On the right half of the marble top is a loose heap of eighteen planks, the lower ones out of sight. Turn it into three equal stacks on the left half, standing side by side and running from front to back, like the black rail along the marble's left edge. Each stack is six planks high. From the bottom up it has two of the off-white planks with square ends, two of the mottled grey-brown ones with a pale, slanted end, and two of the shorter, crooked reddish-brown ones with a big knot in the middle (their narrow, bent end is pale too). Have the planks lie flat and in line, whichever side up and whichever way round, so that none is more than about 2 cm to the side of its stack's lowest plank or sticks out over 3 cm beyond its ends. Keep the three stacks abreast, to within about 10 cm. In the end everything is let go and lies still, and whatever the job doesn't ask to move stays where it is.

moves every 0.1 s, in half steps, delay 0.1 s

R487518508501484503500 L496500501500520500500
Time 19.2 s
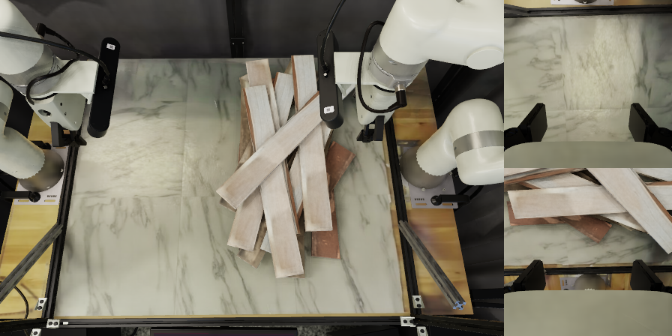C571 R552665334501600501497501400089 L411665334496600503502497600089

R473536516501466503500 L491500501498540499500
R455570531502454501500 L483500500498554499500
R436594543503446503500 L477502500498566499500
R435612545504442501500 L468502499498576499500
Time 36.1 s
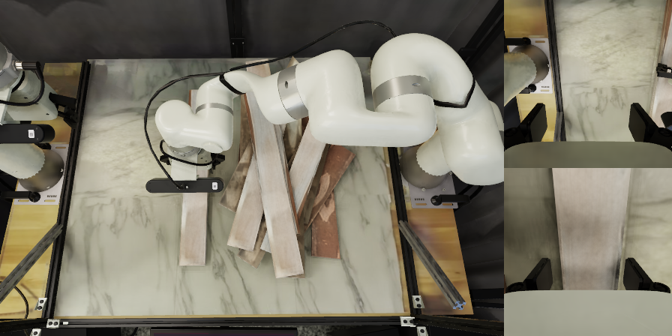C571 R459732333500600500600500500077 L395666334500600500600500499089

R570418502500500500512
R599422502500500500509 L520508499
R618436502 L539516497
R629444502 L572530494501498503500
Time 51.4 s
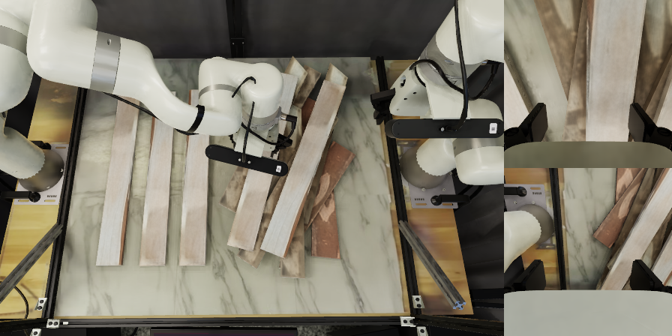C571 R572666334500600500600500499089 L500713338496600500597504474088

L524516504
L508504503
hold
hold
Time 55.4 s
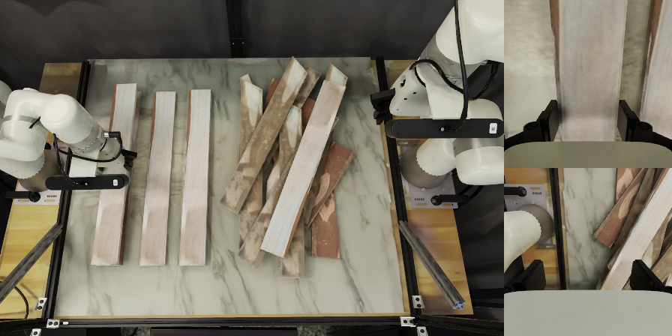C571 R572666334500600500600500499089 L405729334500600500600500500065

hold
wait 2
L502510501
L502522501
L496526501
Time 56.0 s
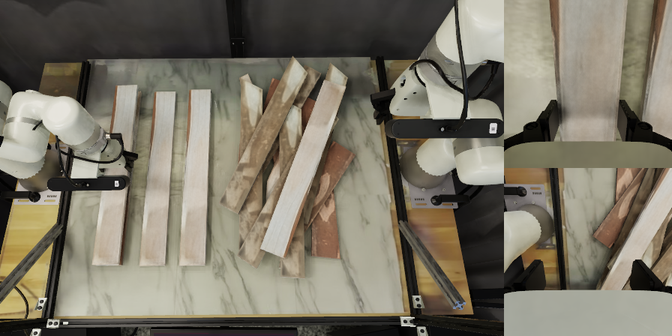C571 R572666334500600500600500499089 L405731334501600500600499500065

L494522500
L496512499500500500514
L498506499500500500512
L500502500500500500509
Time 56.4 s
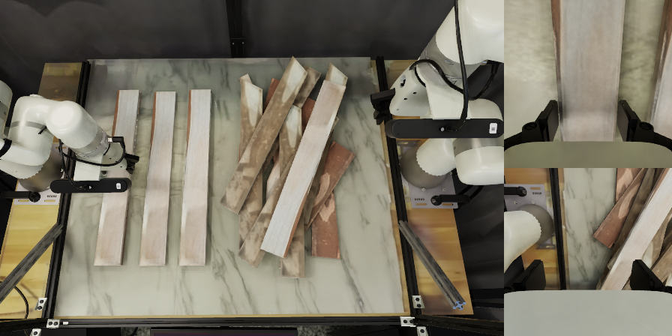C571 R572666334500600500600500499089 L404734334500600500600500500066

hold
L500478500
L500456500
L520416503501500496510
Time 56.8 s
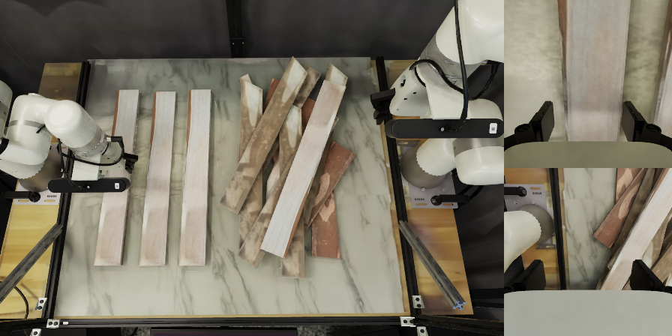C571 R572666334500600500600500499089 L403732334499600500600501500075

L530390506501500496510
L586416516500506494508
L627458526499510496500
L627490531501510503500
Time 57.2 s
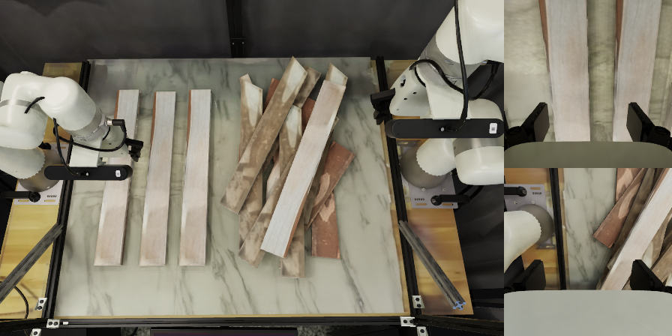C571 R572666334500600500600500499089 L412716335501600500600499497085

L631498532501512503500
L631502532499516502500
L633504533500518500500
L633502533502518501500
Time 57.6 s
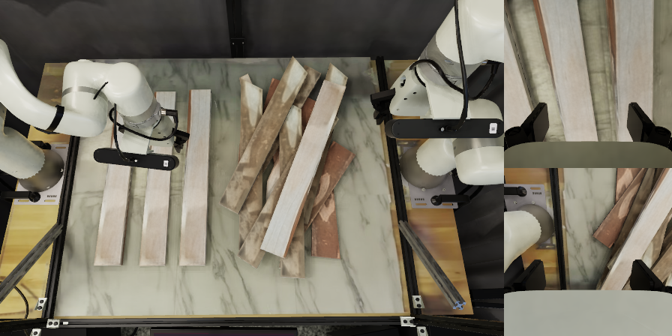C571 R572666334500600500600500499089 L442714342500600501599500484086

L635502531502518501500
L637502532501518498500
L637502534501518498500
L637500534500516500500
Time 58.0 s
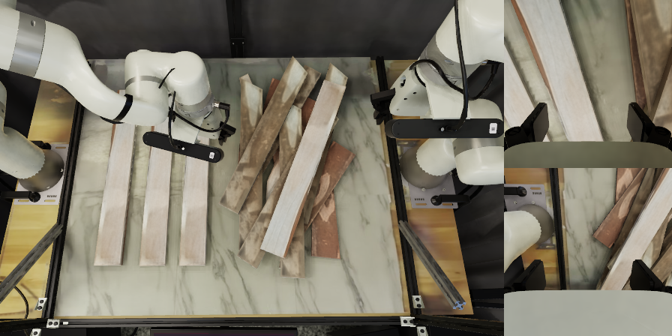C571 R572666334500600500600500499089 L470714349500600501595500470086

L637500532501514498500
L635504531501512498500
L629508531503512499500
L594518523501506498500
